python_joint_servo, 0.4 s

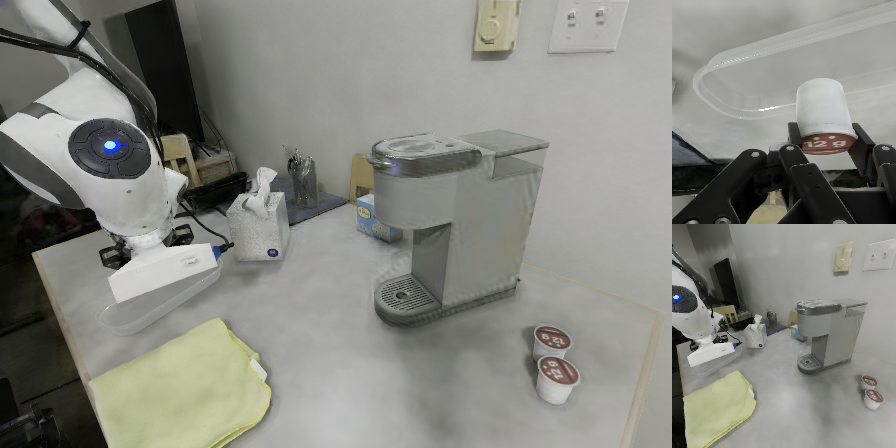R joints 13 9 1 -147 91 145 -145, 434 194 111, 18 63 -75, -96 26 -1, 40. Camera 269 -427 446, 64 61 -46, 66 -75 -6
arm.servo_j([0.226, 0.156, 0.020, -2.571, 1.583, 2.530, -2.528])
arm.gripper.move(0.040)

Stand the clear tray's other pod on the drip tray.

arm.servo_j([0.151, 0.160, -0.046, -2.567, 1.674, 2.556, -2.511])
arm.gripper.move(0.000)
